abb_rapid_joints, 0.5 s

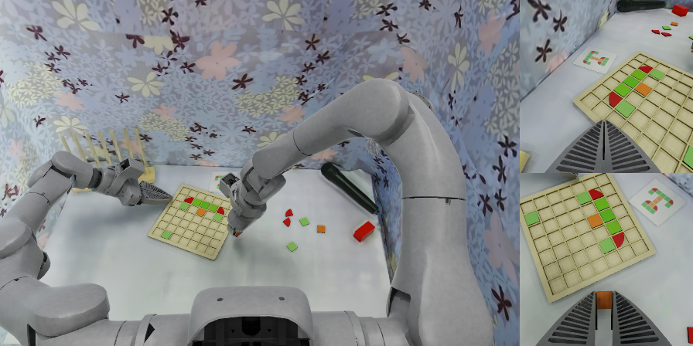R joints 53 -4 -144 -106 149 -18 -17, 466 40 57, 22 19 -96, 68 -73 1, 21. L joints 17 55 68 -53 -36 -3 -65, 604 264 24, 25 -66 -70, -94 -35 0, 0. Camera -136 0 998, 66 -2 -75, -2 -100 2
T_ROB_R: MoveAbsJ [52.7,-4.1,-144.1,-105.8,148.9,-18.1,-16.9], vmax, fine, tool0;
T_ROB_R: g_MoveTo 21.2;
T_ROB_L: MoveAbsJ [16.7,55.1,67.9,-53.1,-36.2,-2.8,-65.3], vmax, fine, tool0;
T_ROB_L: g_MoveTo 0.0;

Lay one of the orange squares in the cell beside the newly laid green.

T_ROB_R: MoveAbsJ [52.4,-3.4,-143.8,-105.1,148.6,-18.3,-16.5], vmax, fine, tool0;
T_ROB_R: g_MoveTo 18.8;
T_ROB_L: MoveAbsJ [16.8,55.1,67.9,-53.1,-36.4,-2.9,-65.3], vmax, fine, tool0;
